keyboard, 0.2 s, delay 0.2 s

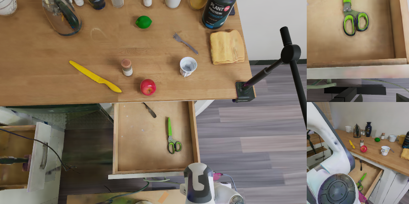R 206 999 -94, -21 97 12, 98 21 2, 45. Camera 1456, 2 95 30, 100 -2 0

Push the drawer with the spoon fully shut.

> a3 f3 w27 i3 e1
